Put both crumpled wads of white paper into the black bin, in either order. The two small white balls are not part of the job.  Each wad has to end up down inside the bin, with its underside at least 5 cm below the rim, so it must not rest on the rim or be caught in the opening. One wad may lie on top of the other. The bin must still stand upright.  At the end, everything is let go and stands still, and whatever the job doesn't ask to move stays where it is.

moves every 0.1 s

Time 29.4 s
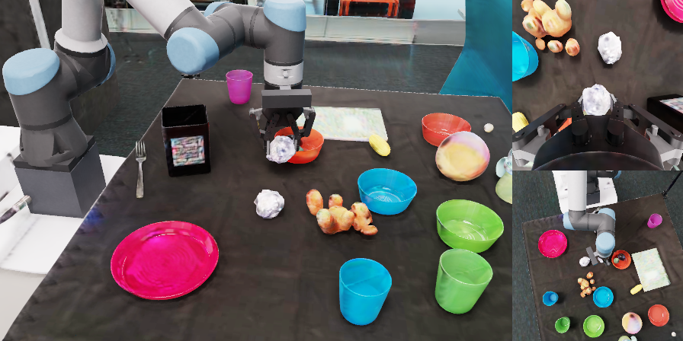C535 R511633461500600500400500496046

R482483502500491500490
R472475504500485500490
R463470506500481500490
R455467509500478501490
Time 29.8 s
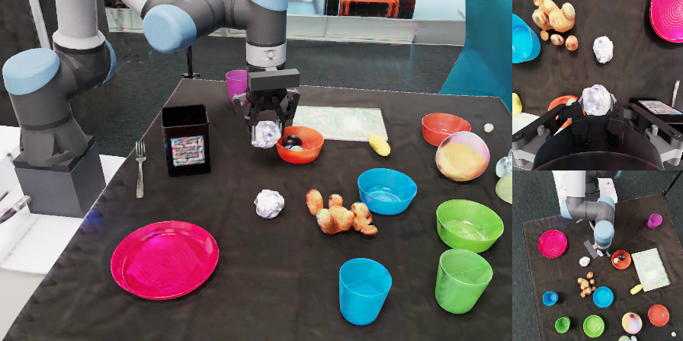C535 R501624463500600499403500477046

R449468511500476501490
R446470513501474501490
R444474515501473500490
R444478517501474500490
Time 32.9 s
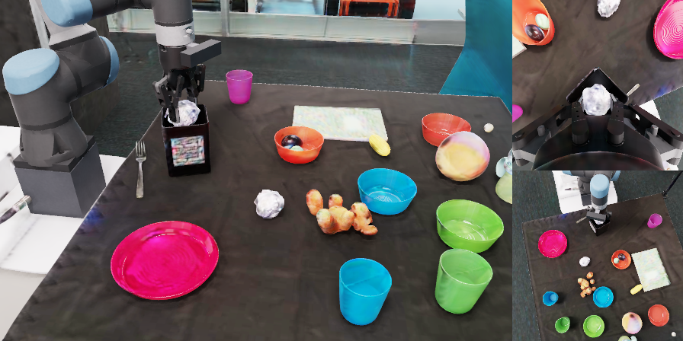C535 R459621476500600500441500419046

R500517500
R500516500
R500511500
R501505500500499500516
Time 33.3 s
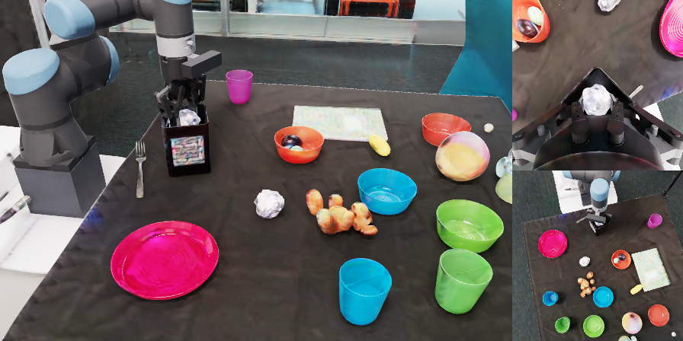C535 R459626476500600500442500419046

R501501500500499500516
R500500500500500500516
R500500500500500500511
hold
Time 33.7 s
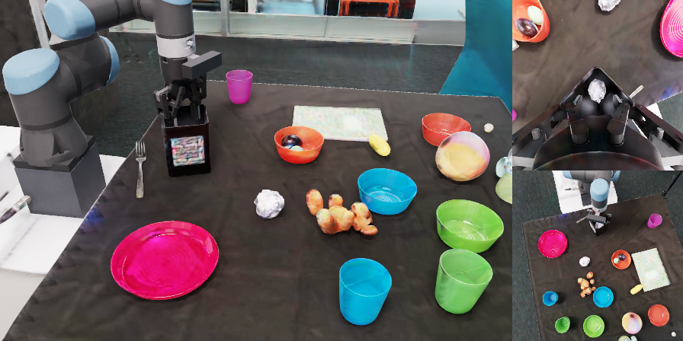C535 R459626476500600500442500419062

hold
hold
hold
hold
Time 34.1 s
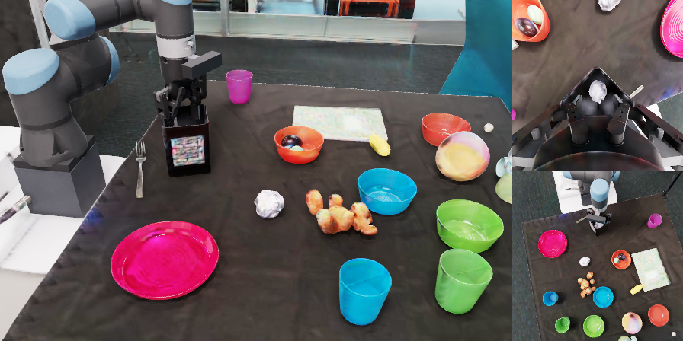C535 R459626476500600500442500418062

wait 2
R500494500
R500488500
R501483500
R501482500
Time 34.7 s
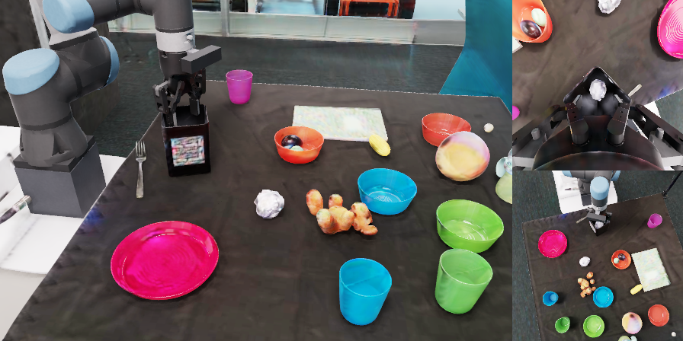C535 R459622477500600500442500418062

R501482499
R501482499
R501482499
R501481499499500500522
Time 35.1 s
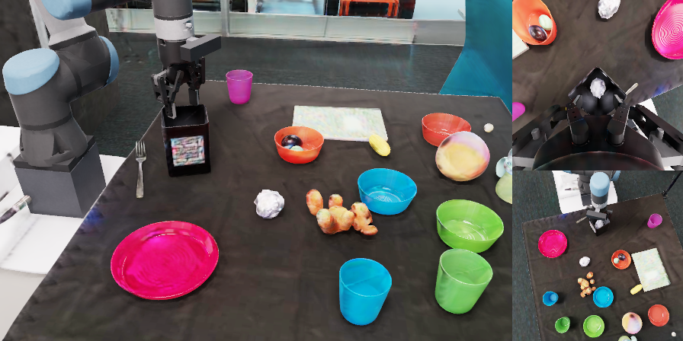C535 R459616477500600500442500418063

R501481499499500500522
R501481499500500500521
R501482499500500499508
R501488499
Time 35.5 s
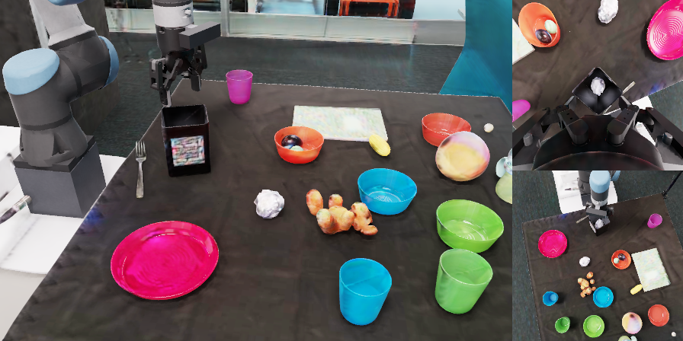C535 R459610477500600500442500418085

R501494499
R501498499
R501498499
hold
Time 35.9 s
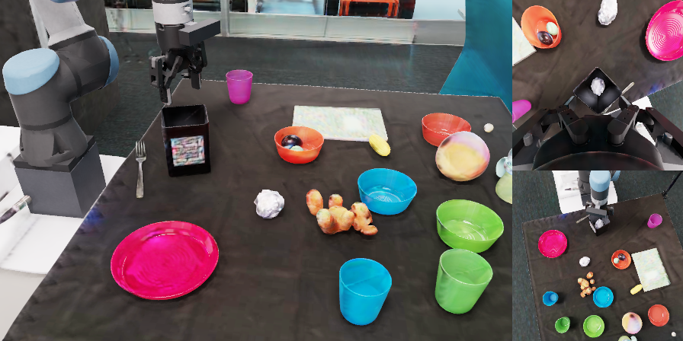C535 R459609476500600500442500418085

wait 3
R504500497500501500500
R514501489500503500500
R530503476500505500500
R544508463500507500500
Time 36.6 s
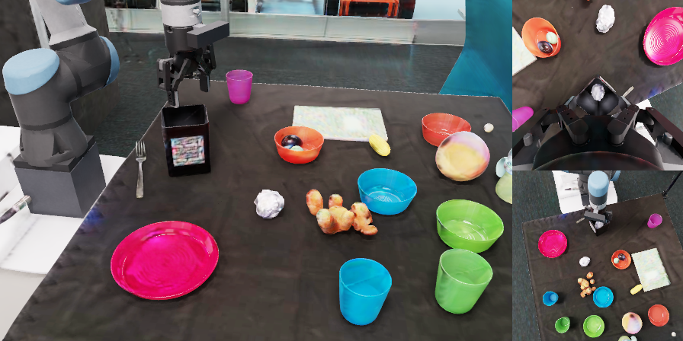C535 R466610471500600500439500421085

R555515453500508501500
R560524446500510501500
R562533442500510500500
R559541442500510500500
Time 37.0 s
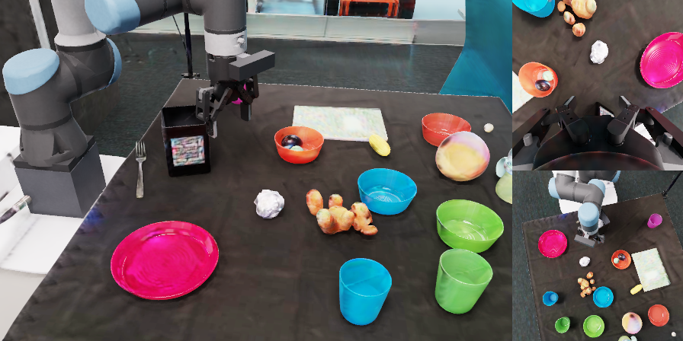C535 R488619451500600500430500428085

R553546446500509500500
R543546453501509500500
R532539464501507500500
R519527477500505500500
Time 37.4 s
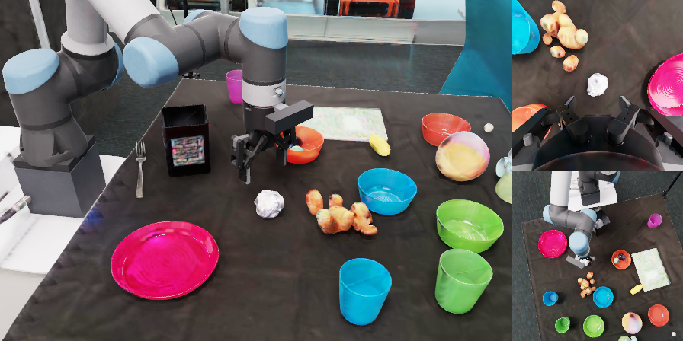C535 R503633435500600500423500436085

R508513490
R501505497
hold
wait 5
R501506499501497500500
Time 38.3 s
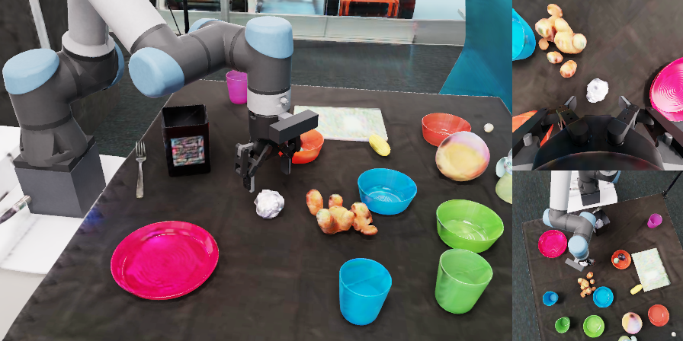C535 R504636434500600500423500437085

R502512498501494500500
R503516497500492500500
R502516498500495500500
R500516500
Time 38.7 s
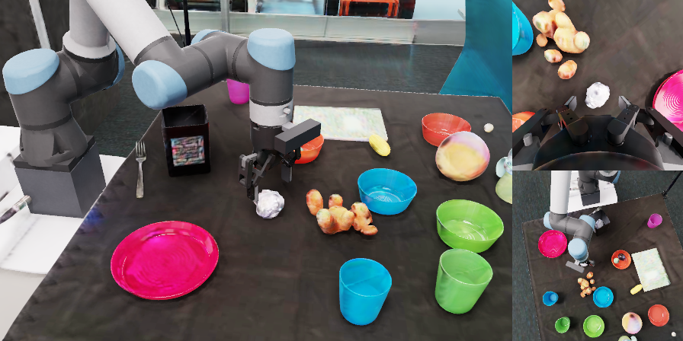C535 R505640432501600500427500431085

R499517501
R499518502
R498519502
R498517502
